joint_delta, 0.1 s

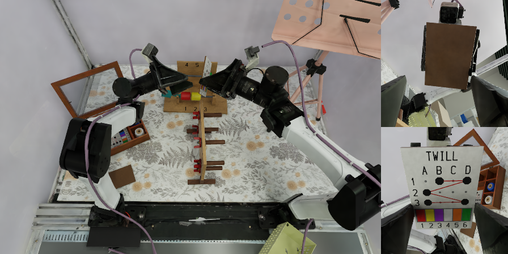R joints 27 80 66 13 -30 56, 330 -6 370, 54 84 1, 47 -30 -83, 75. L joints -12 102 60 78 59 -101, 356 60 353, 23 -92 31, -43 19 88, 86. Camera -125 44 896, 50 0 -87, 1 -100 1

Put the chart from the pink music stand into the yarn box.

R518527452579452552485 L500500500500500500501
